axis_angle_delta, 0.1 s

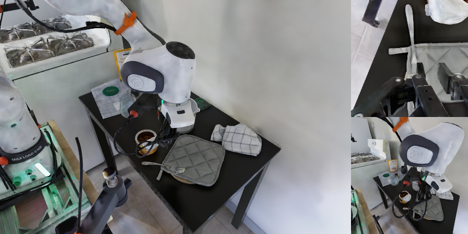R 369 -265 140, -6 13 -99, 90 44 0, 19. Camera 86 -670 691, 47 59 -66, 78 -63 -1

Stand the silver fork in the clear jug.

position: -0.6 -1.2 -1.8; rotation: 0.44 0.55 0.71 4.3; gripper: 2.0
